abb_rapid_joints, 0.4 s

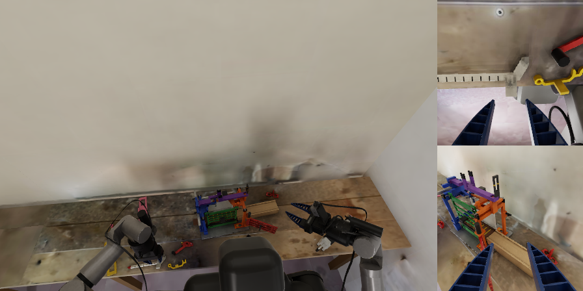R joints 16 -47 -50 -128 -114 72 -130, 329 -282 270, 67 67 -32, 71 -71 0, 44. L joints -20 90 -19 -119 97 91 54, 228 341 72, -21 -8 -97, 4 -100 8, 40. Camera -65 41 1203, 65 -4 -76, -9 -100 -3
T_ROB_R: MoveAbsJ [16.1,-46.7,-50.4,-128.2,-113.8,71.5,-130.0], vmax, fine, tool0;
T_ROB_R: g_MoveTo 43.7;
T_ROB_L: MoveAbsJ [-19.9,90.4,-18.6,-119.2,96.9,91.3,54.1], vmax, fine, tool0;
T_ROB_L: g_MoveTo 40.0;

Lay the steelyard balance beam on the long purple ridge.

T_ROB_R: MoveAbsJ [16.2,-46.7,-50.4,-128.2,-113.7,71.5,-130.2], vmax, fine, tool0;
T_ROB_R: g_MoveTo 44.2;
T_ROB_L: MoveAbsJ [-20.2,87.4,-21.2,-118.4,93.9,91.2,53.7], vmax, fine, tool0;
T_ROB_L: g_MoveTo 39.5;
